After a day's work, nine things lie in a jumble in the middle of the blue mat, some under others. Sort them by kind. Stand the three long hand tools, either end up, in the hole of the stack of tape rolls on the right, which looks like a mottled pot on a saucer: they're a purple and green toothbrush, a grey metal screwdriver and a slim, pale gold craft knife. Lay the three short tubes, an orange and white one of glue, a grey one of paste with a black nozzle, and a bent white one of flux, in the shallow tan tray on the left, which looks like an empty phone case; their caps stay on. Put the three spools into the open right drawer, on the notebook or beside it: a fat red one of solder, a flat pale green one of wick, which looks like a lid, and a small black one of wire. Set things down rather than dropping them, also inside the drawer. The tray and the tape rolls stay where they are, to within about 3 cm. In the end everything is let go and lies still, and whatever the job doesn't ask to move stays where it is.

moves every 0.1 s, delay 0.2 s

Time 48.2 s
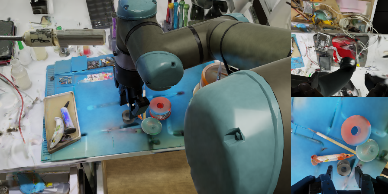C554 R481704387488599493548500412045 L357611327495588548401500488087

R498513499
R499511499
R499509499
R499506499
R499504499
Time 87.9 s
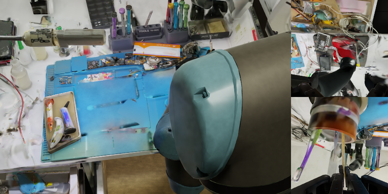C554 R532675407532529590405513529005 L357611327495588548401500488087

R499513501
R500513500
R500513501
R500512501
R499510501
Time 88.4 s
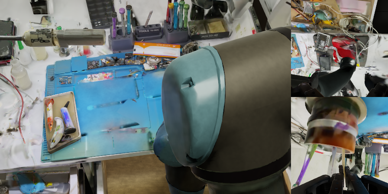C554 R532681407532529590405514529005 L357611327495588548401500488087

R500508500
R500505500
R500503501
R499501501500500500514
R499501501500500500513
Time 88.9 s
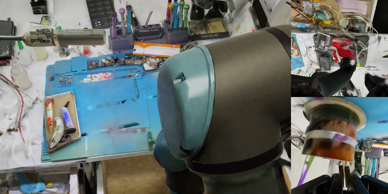C554 R532685407532529590405513529005 L357611327495588548401500488087

R500500500500500500513
hold
R496488491
R492477481
R489465472500500500520
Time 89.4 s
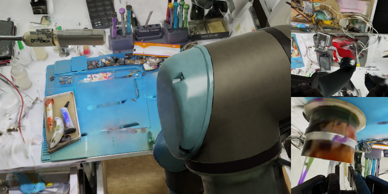C554 R532685407532529590405514529019 L357611327495588548401500488087

R489462471500500500520
R489459471500500500520
R489459471500500500508
R493473482
R497488492
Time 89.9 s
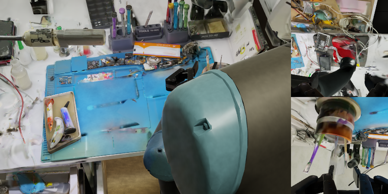C554 R528670395532529590405514529039 L357611327495588548401500488087

hold
hold
hold
hold
hold
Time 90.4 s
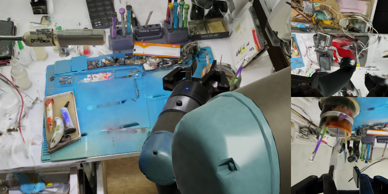C554 R526665391532529590405514529039 L357611327495588548401500488087

hold
hold
hold
hold
hold
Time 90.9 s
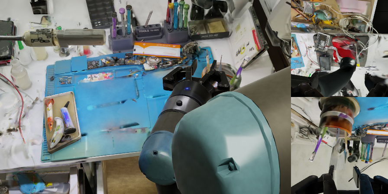C554 R526665391532529590405514529039 L357611327495588548401500488087

hold
hold
hold
hold
hold
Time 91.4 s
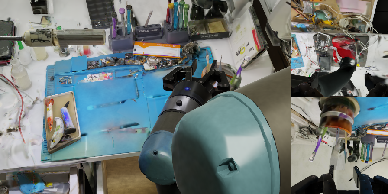C554 R526665391532529590405514529039 L357611327495588548401500488087

done
